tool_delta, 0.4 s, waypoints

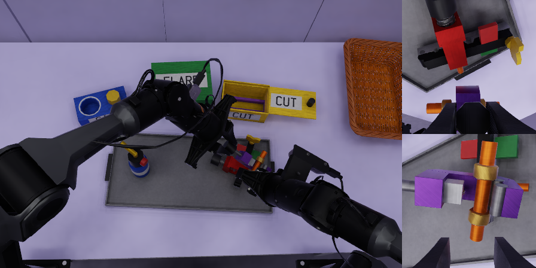R 142 727 202, -31 85 42, 85 45 -27, 33. L 82 709 277, 55 82 -13, 51 -21 83, 22. Camera 855, 3 92 39, 100 -4 0

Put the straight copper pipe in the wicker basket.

R499501517500500506496 L500500500500499501478
